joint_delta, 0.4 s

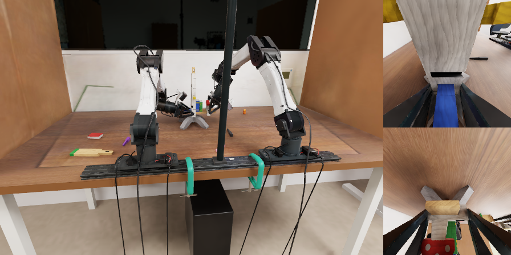R joints 17 126 101 -54 -25 111, 428 -46 81, 4 46 -89, -100 4 -3, 67. L joints -5 136 88 -28 74 76, 435 53 68, 0 -96 -26, -100 0 0, 44. Camera -597 174 378, 93 -11 -36, -12 -99 0

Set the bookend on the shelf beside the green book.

R509508514514511504496 L503499497502498499488
